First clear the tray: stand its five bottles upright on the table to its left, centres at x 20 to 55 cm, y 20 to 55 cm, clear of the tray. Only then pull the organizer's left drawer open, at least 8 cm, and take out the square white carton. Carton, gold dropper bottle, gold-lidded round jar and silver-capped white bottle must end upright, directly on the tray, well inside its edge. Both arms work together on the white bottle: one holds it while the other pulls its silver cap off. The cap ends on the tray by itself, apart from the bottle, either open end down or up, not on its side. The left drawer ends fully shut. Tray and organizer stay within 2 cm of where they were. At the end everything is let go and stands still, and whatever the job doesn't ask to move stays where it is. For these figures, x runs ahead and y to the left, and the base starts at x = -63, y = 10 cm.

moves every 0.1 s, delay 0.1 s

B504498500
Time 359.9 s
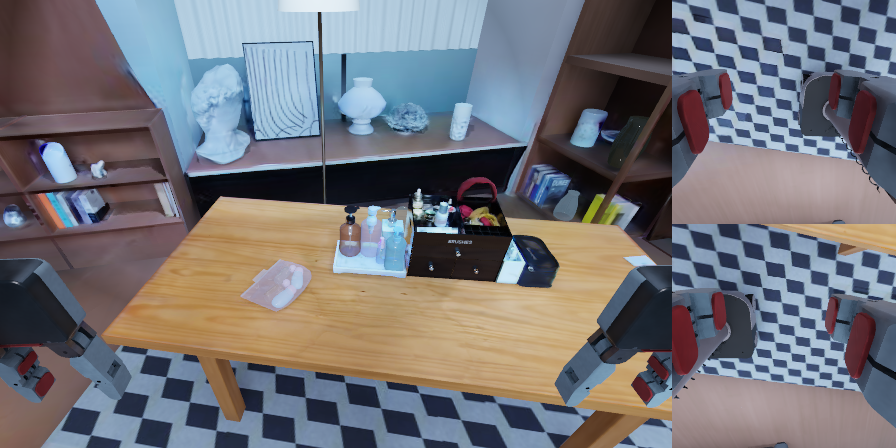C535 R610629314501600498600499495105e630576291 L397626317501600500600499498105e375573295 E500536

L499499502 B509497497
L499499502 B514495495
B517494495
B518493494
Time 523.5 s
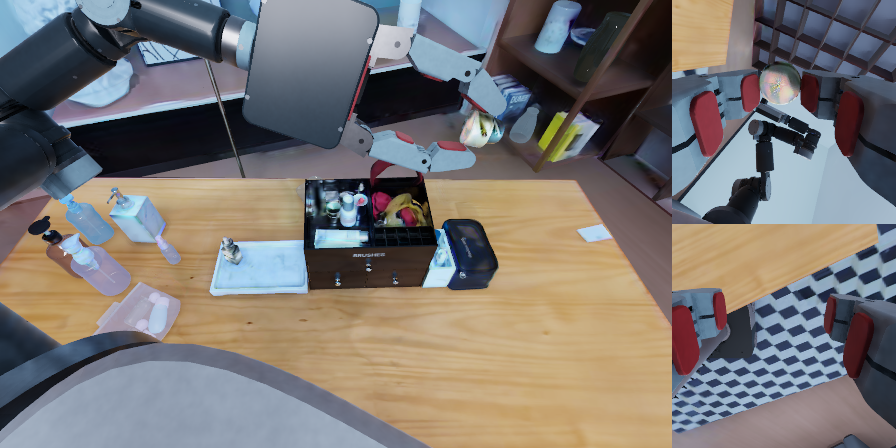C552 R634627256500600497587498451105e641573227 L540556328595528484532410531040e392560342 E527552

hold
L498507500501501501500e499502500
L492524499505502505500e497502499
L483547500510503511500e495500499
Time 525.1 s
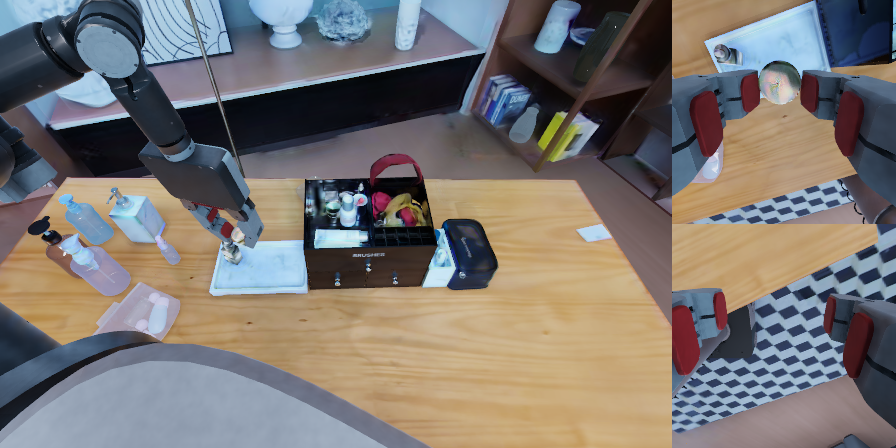C552 R630627257500600497587498451105e637574228 L439643356506599511594499465040e377557340 E527552

L467502506502501509500e497499498
L489501502e498500499
hold
hold
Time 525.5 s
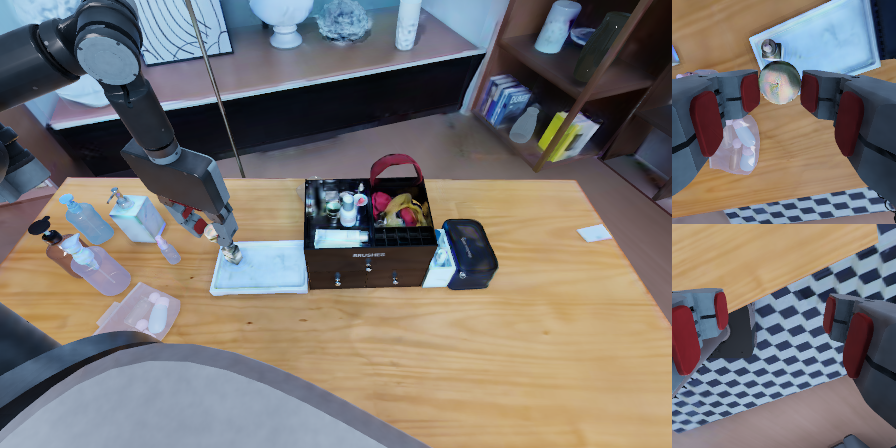C552 R634627256500600497587498451105e641573227 L430643356494599514593511464040e379556337 E527552

hold
hold
hold
hold
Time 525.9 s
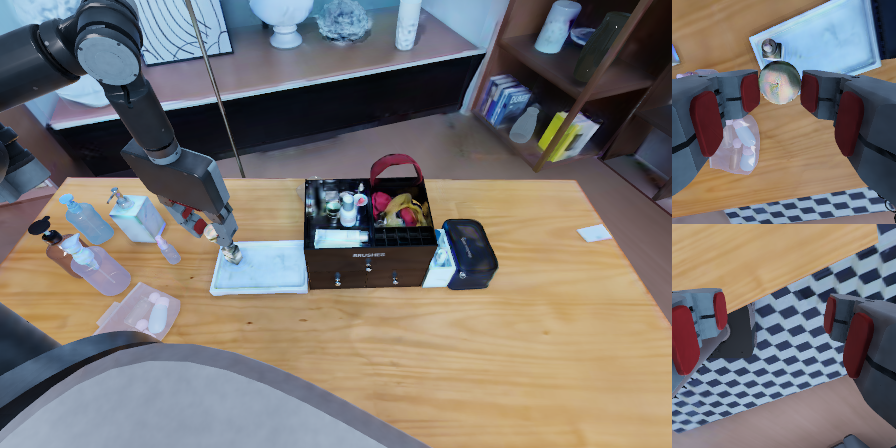C552 R634627256500600497587498451105e641573227 L430643356494599514593511464040e379556337 E527552

hold
L499506500
L499512500
L499514499
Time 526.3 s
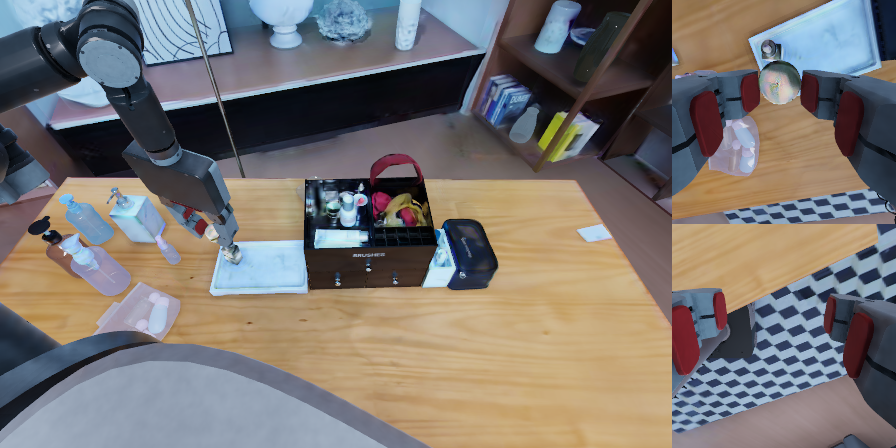C552 R634627256500600497587498451105e641573227 L430645356494599514593511465040e379557337 E527552

L500514499
L500514499
L499511499
L499511500
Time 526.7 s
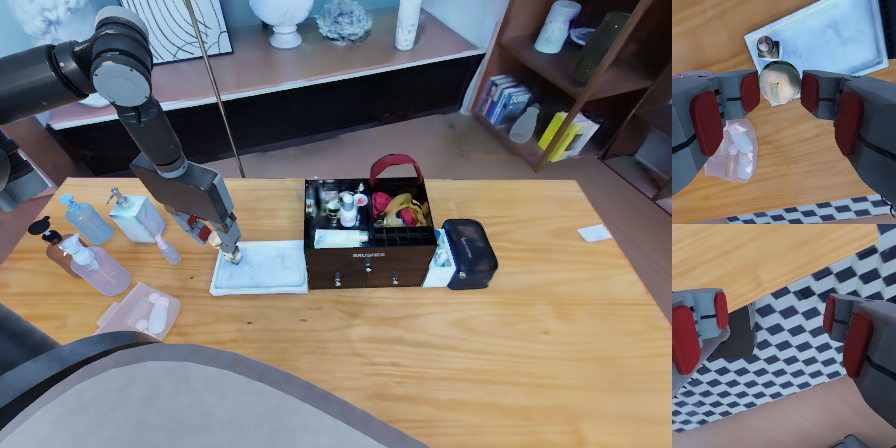C552 R634627256500600497587498451104e641573227 L430651356494599514593511464040e378559337 E527552

L500513500
L500514499
L499514499
L499514499
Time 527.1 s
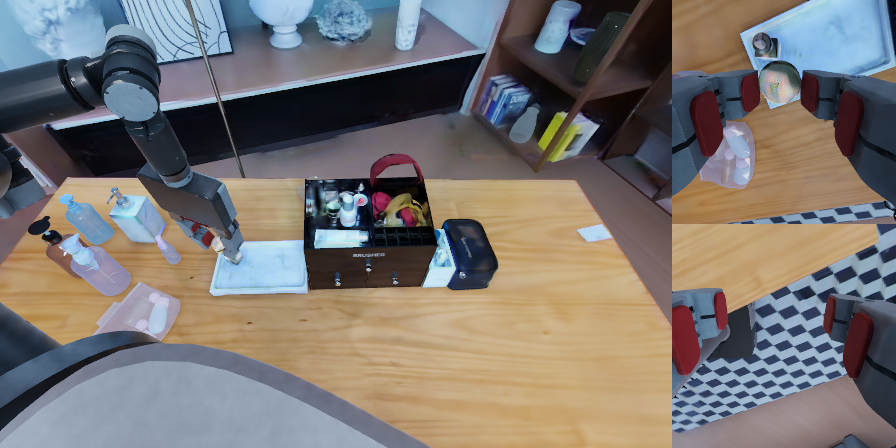C552 R634627256500600497587498451105e641573227 L430656356494599514593511464040e378561337 E527552

L500510499
L500511499
L499513500
L499514500
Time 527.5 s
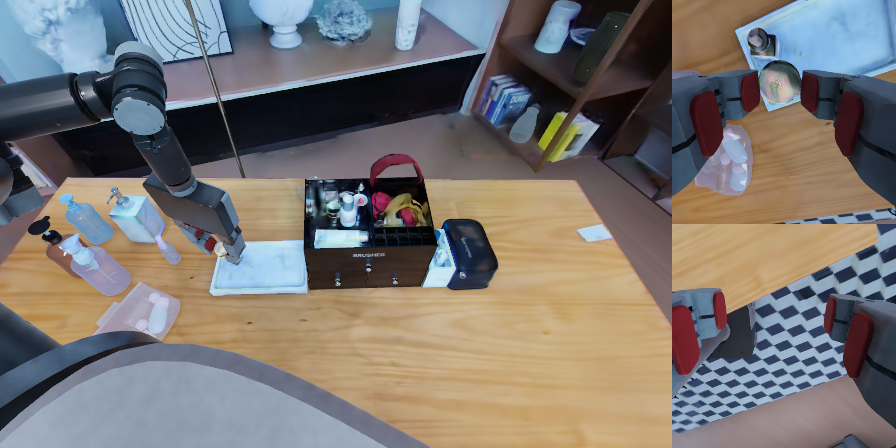C552 R634627256501600497587498451105e641573227 L430661356494599514593511464040e377564336 E527552

L500514499e499512497
L500514499e499512497
L500511499
L500511499
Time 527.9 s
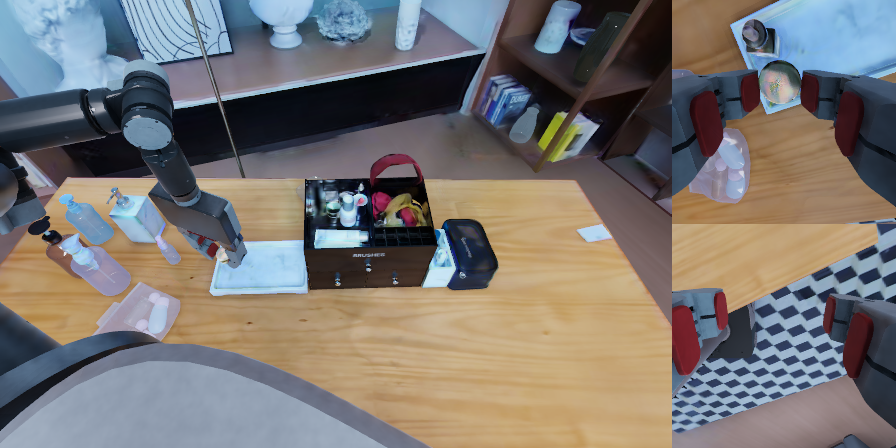C552 R634627256501600497587498451104e641573227 L429667356494599514593511464040e377567335 E527552

L500513500
L499513500
L499512499
L500511499
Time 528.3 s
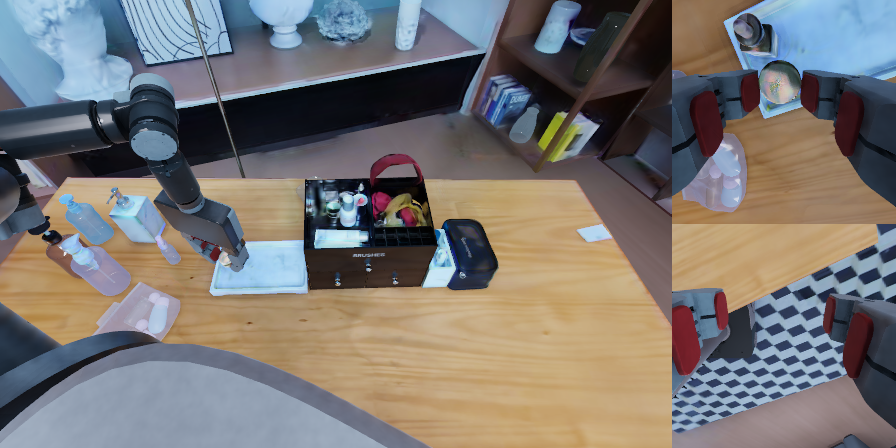C552 R634627256501600497587498451105e641573227 L429672356494599514593511464040e377569335 E527552

L500510499
L500508499
L500507500
L500507500
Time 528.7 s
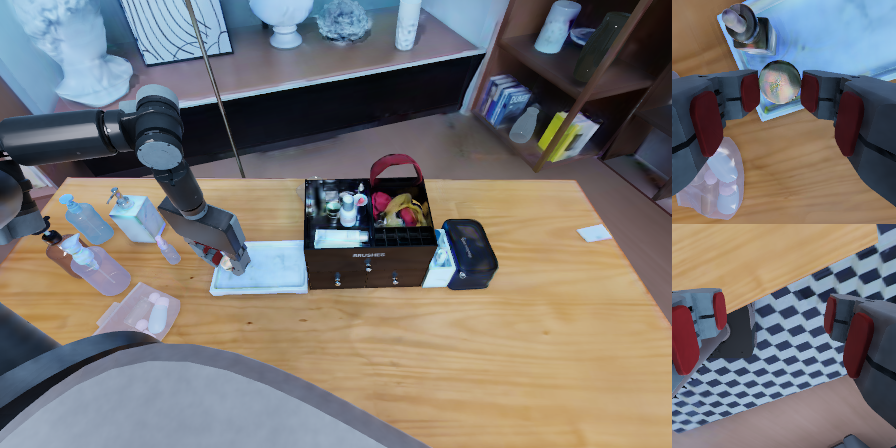C552 R634627256501600497587498451105e641573227 L429676356494599514593511464040e377571335 E527552

L499506499
L499506499
L500506500e499508497
L500505500e499508497
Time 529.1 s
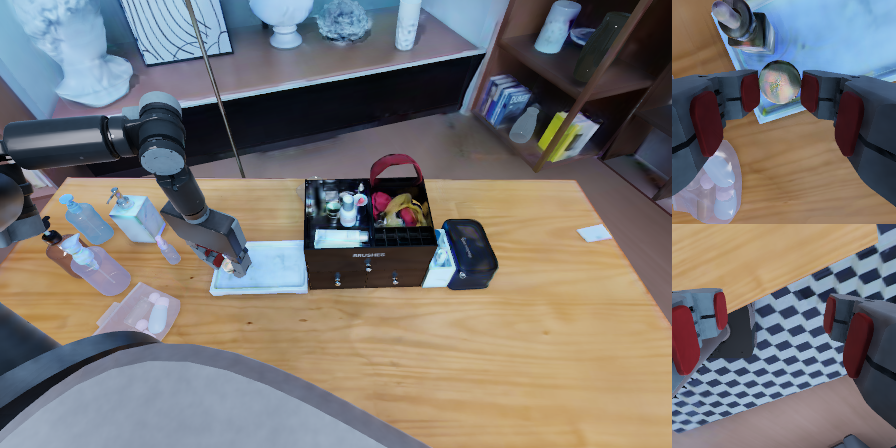C552 R634627256501600497587498451104e641573227 L429679356494599514593511464040e377572334 E527552

L501504500
L500504500
L500504500
L500503500
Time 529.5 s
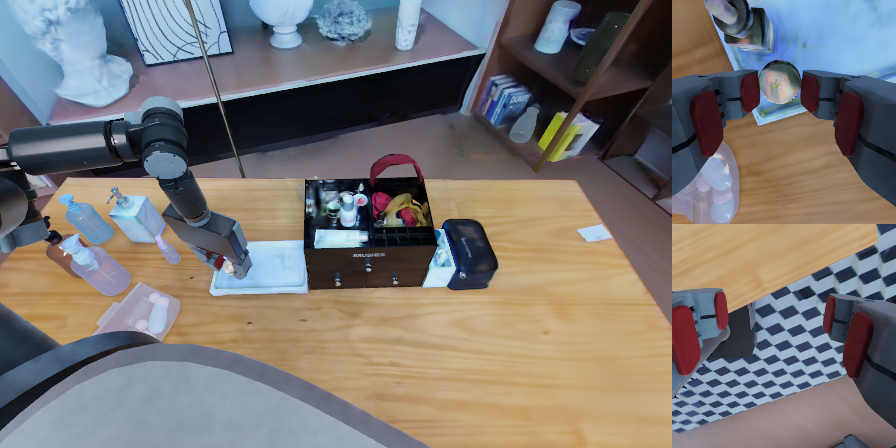C552 R634627256501600497587498451105e641573227 L429681356494599514593511465040e378575334 E527552

L500503500
L500503500
L500502500
L500502499
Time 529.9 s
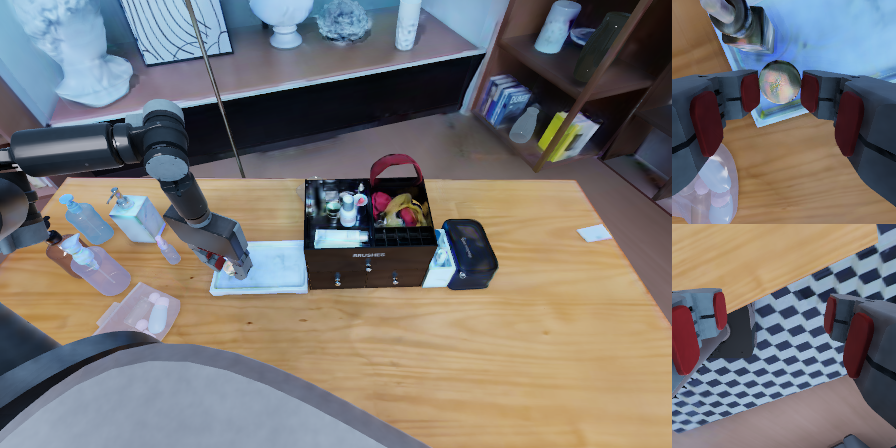C552 R634627256501600497587498451106e641573227 L429682356494599514593511465040e378575333 E527552

L500502499
L500502500
L500503500
L500503500
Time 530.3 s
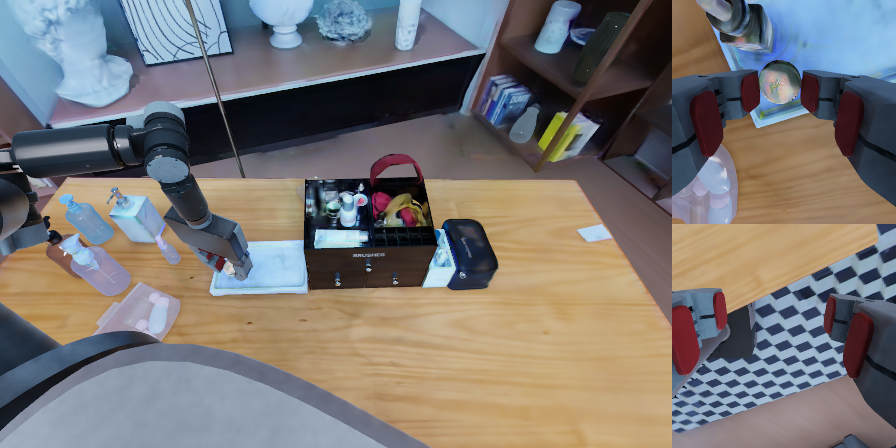C552 R634627256501600497587498451105e641573227 L429683356494599514593511465040e378576333 E527552

L500502500
L500502500
L500503500
hold
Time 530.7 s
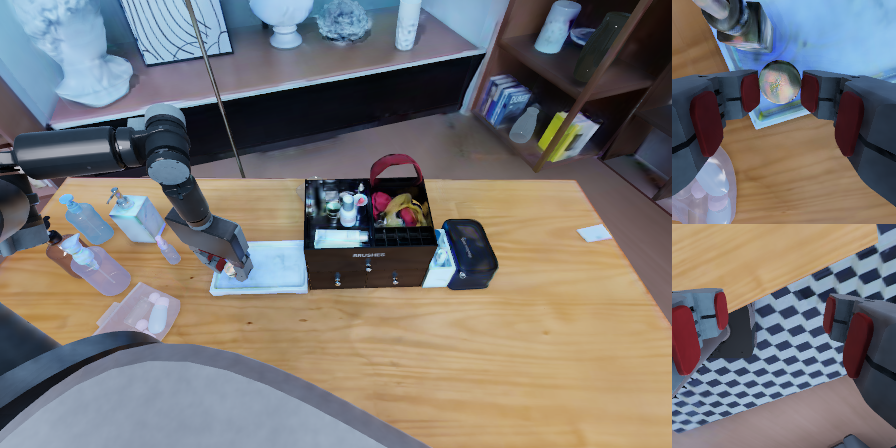C552 R634627256501600497587498451105e641573227 L429684356494599514593511465040e378576333 E527552

hold
hold
hold
hold
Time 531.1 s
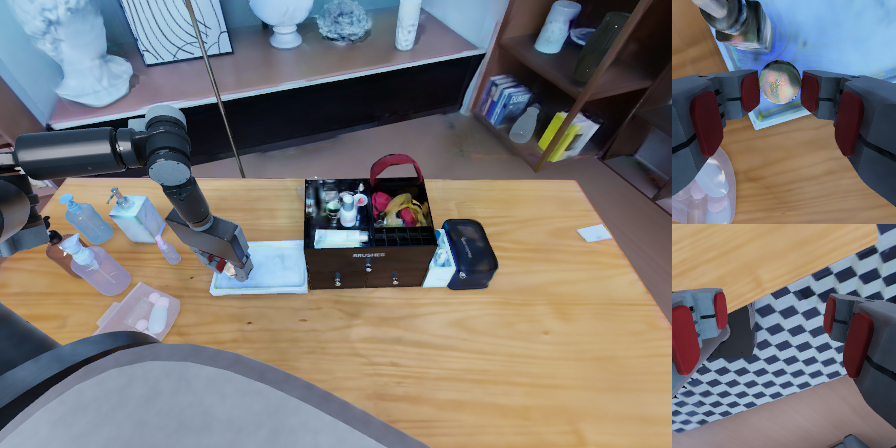C552 R634627256501600497587498451105e641573227 L429684356494599514593511465040e378576333 E527552

hold
hold
hold
hold
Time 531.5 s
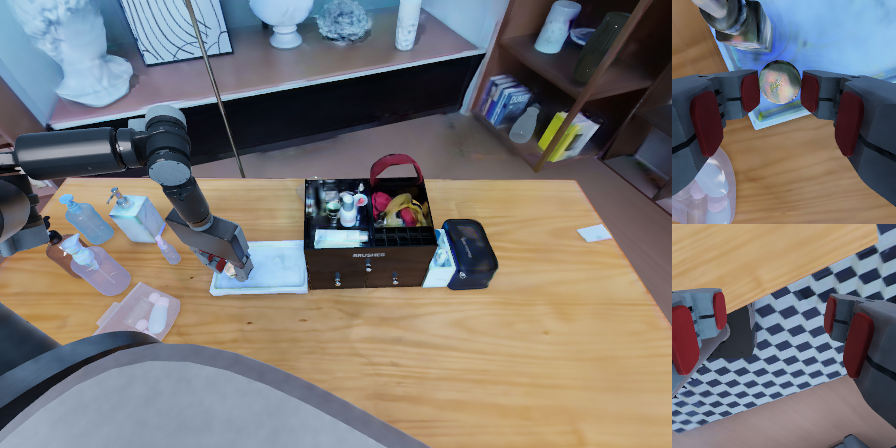C552 R634627256501600497587498451105e641573227 L429684356494599514593511465040e378576333 E527552

hold
hold
hold
hold
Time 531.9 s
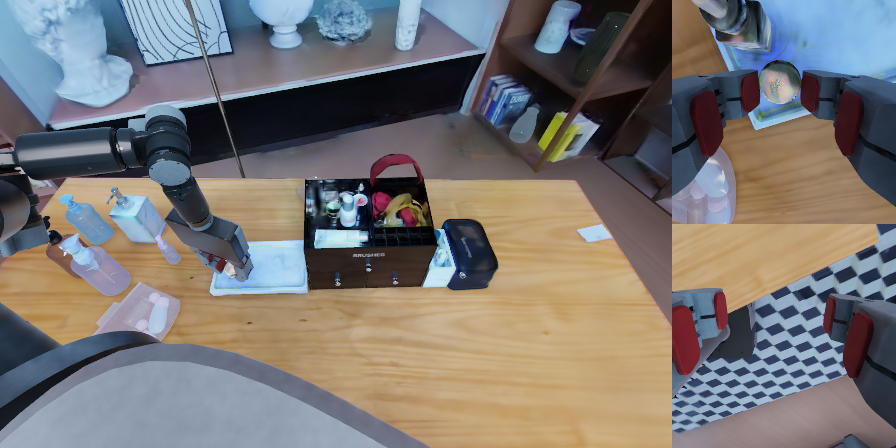C552 R634627256501600497587498451104e641573227 L429684356494599514593511465040e378576333 E527552

hold
hold
hold
hold
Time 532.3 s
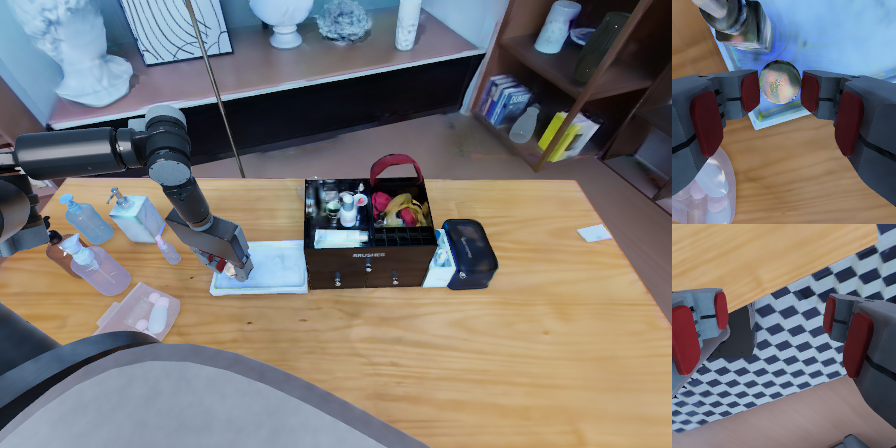C552 R634627256501600497587498451105e641573227 L429684356494599514593511465040e378576333 E527552

L500504500
L501508500
L501509500499499499500
L501509500
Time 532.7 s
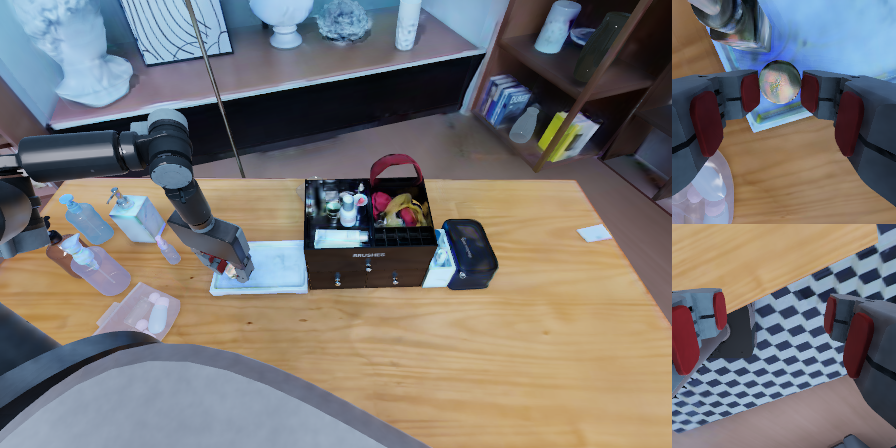C552 R634627256501600497587498451106e641573227 L430687356494599514593511465040e378577333 E527552

L500507500
L500505499
L500504500
L500503500
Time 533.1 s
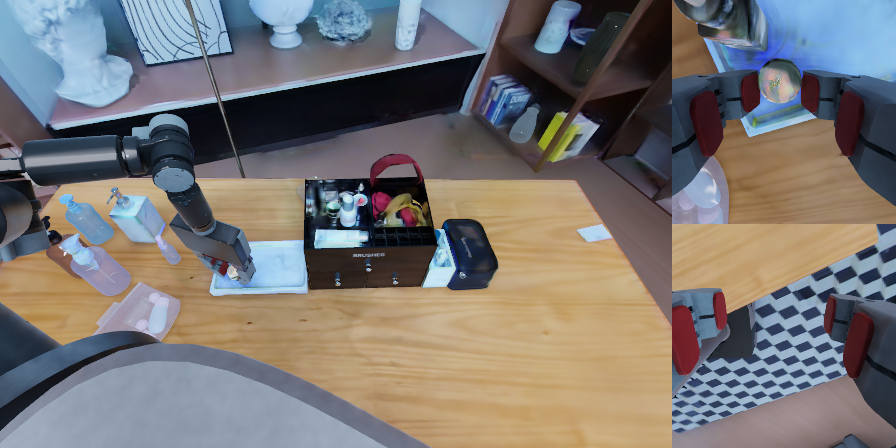C552 R634627256501600497587498451105e641573227 L430689356495599514593510466040e378578332 E527552

L500501500500500500524
L500500499500500500524
L500499499500500500505
L500498500
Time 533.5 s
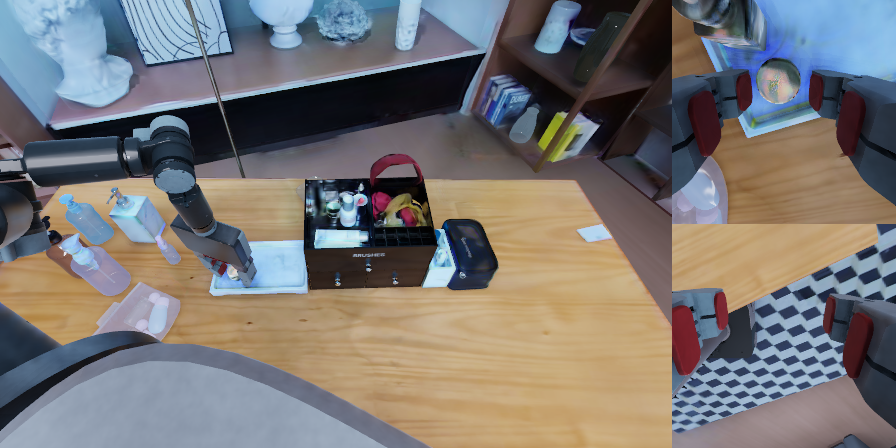C552 R634627256501600497587498451104e641573227 L430690356495599514593510466062e378578332 E527552

L500492499
L500485498
L501483499
L502483499
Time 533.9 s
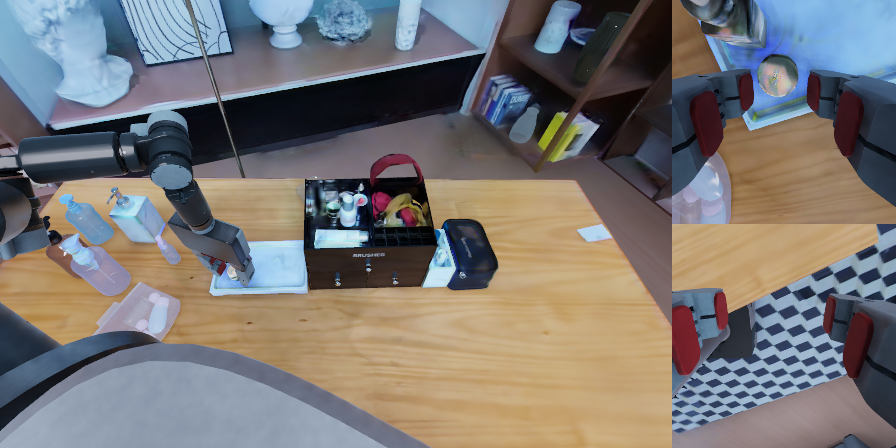C552 R634627256501600497587498451105e641573227 L430686355495599513593510465062e378577333 E527552

L502471497
L502460496
L515458506501505498540
L527459514500509497540
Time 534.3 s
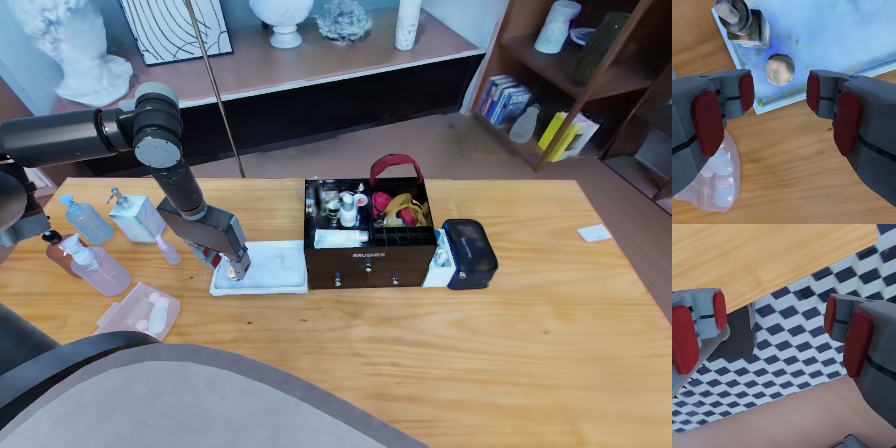C552 R634627256501600497587498451105e641573227 L431672354495599513593510463075e379572335 E527552

L531460517500510497517
L532459516500510496505
L532459516499510496500
L532459516499510496500
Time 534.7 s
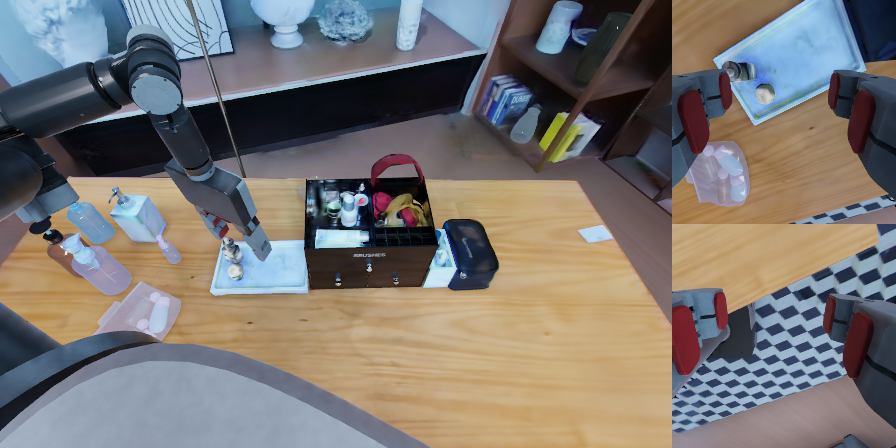C552 R634627256501600497587498451104e641573227 L444655360501599512586505450106e386565339 E527552

L531459516500509496500
L531459515499509496500
L518477509500505498500
L506494503
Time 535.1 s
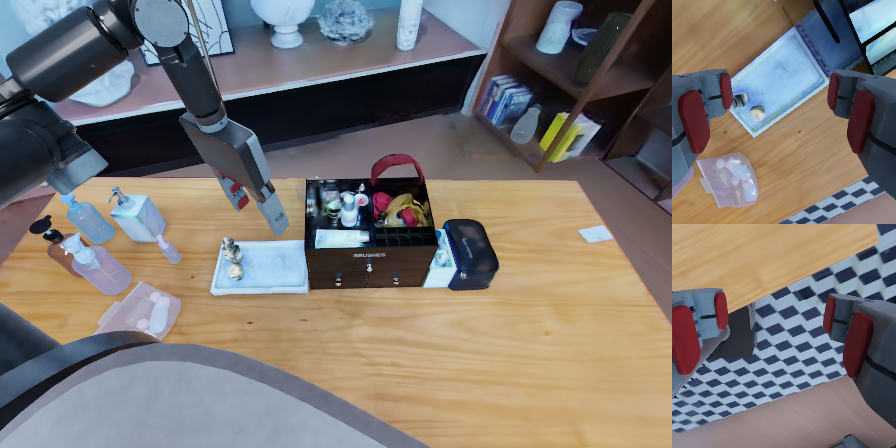C552 R634627256501600497587498451105e641573227 L457638367508599510578500438106e395558343 E527552

hold
hold
hold
hold
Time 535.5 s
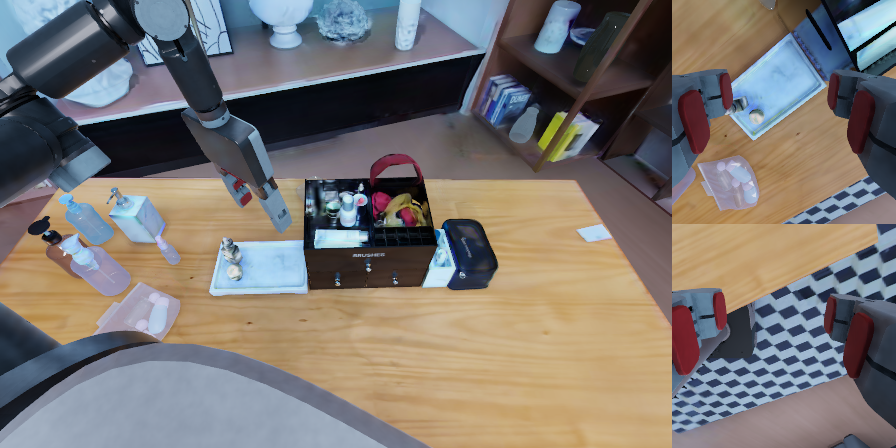C552 R630627257500600497587498451106e637574228 L454638369509599511578500437106e392558345 E527552

hold
hold
hold
hold
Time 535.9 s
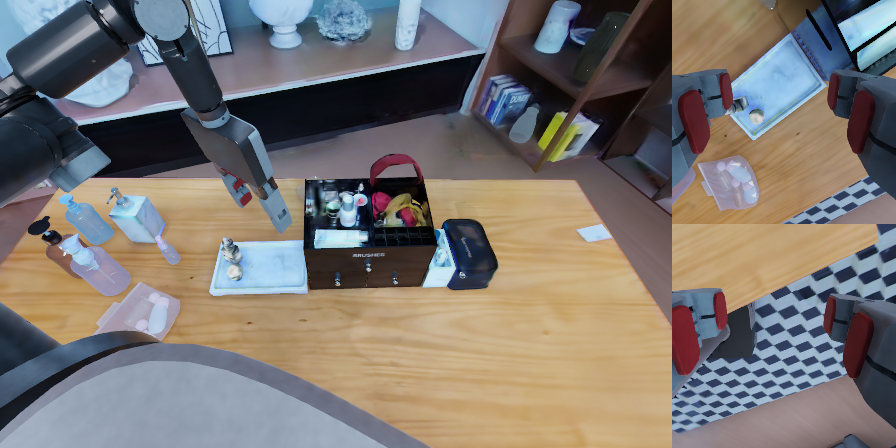C552 R630627257500600497587498451105e637574228 L454638369509599511578500437106e392558345 E527552

hold
hold
hold
hold
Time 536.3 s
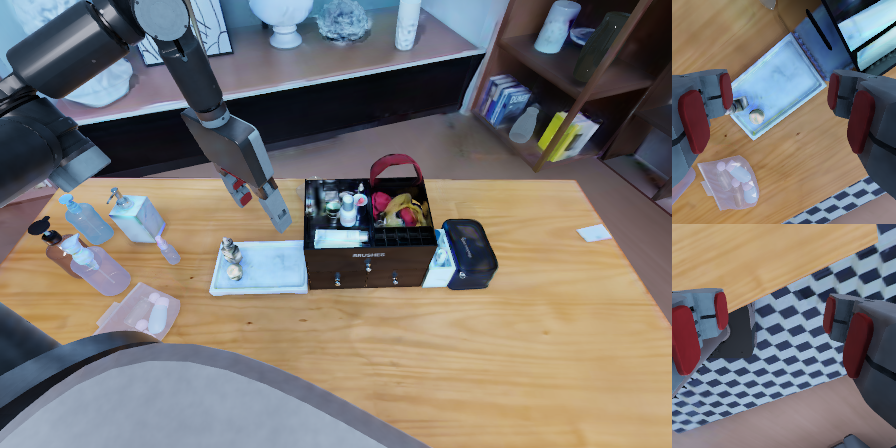C552 R630627257500600497587498451105e637574228 L454638369509599511578500437106e392558345 E527552

hold
hold
hold
hold
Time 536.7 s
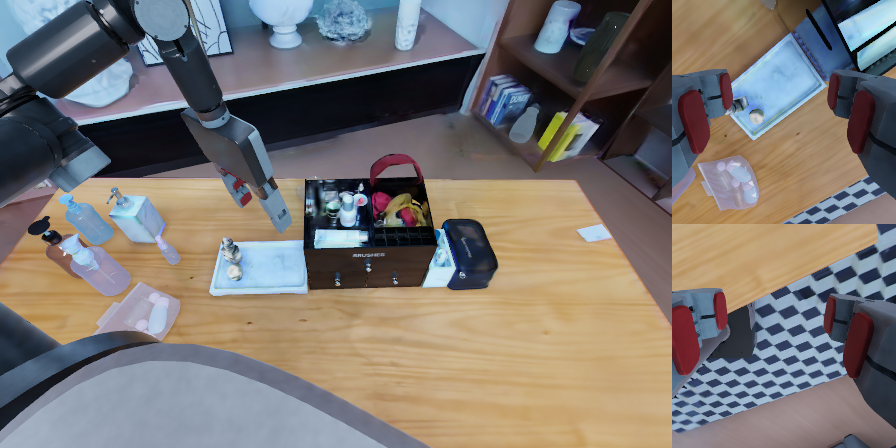C552 R630627257500600497587498451105e637574228 L454638369509599511578500437106e392558345 E527552

hold
hold
hold
hold
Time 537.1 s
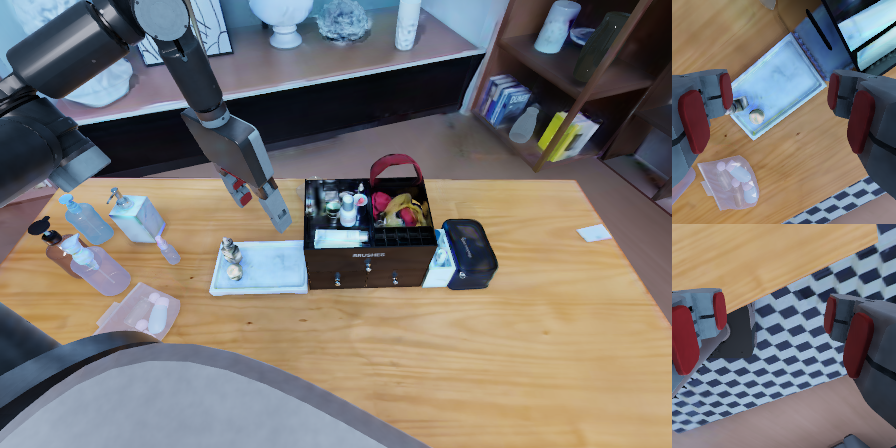C552 R630627257500600497587498451105e637574228 L454638369509599511578500437106e392558345 E527552

hold
hold
hold
hold
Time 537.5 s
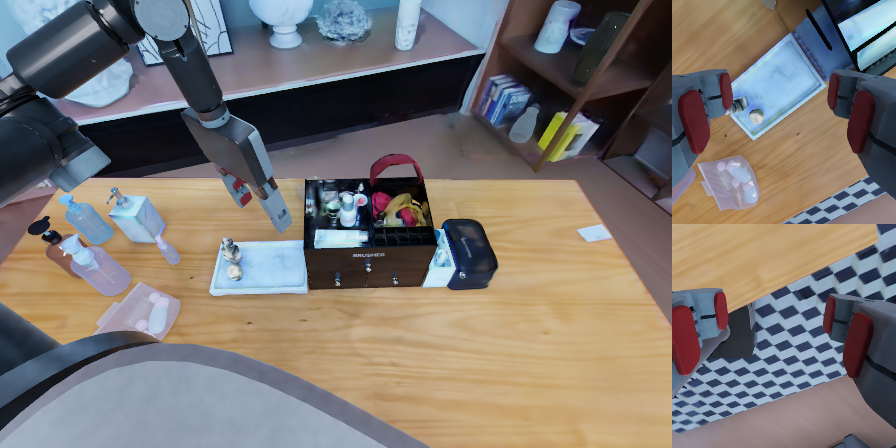C552 R630627257500600497587498451104e637574228 L454638369509599511578500437106e392558345 E527552

hold
hold
hold
hold
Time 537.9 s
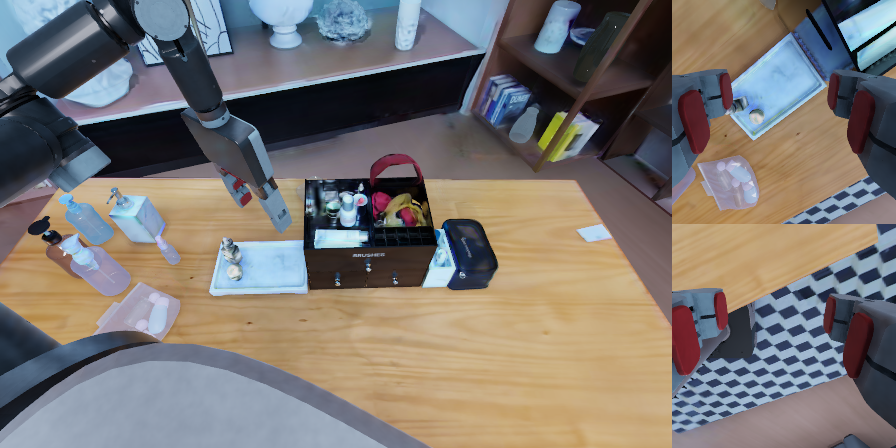C552 R630627257500600497587498451105e637574228 L454638369509599511578500437106e392558345 E527552

hold
hold
hold
hold
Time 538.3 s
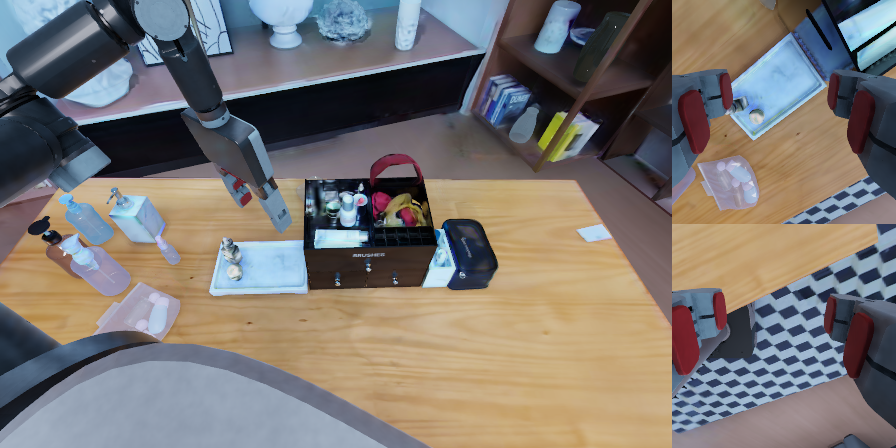C552 R630627257500600497587498451105e637574228 L454638369509599511578500437106e392558345 E527552

hold
hold
L501499500499500499500e499499500
L506498499499498497500e496498499
